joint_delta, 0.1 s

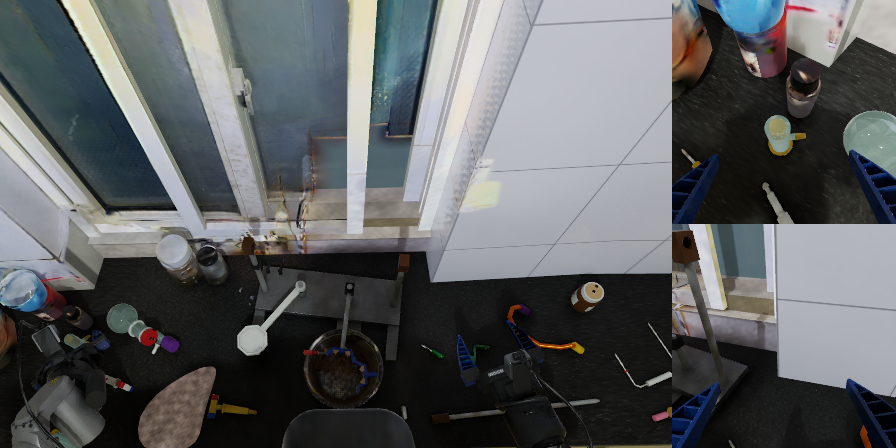R joints 28 -10 -31 -132 98 -49 33, 345 -320 208, 93 25 -26, 27 -96 3, 102. L joints 23 87 -5 -109 19 41 1, 354 582 110, 59 41 -70, 59 -81 2, 102. Camera 45 -24 1316, 45 1 -89, -1 -100 -2

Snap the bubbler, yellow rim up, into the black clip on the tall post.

L493509495503517513506500
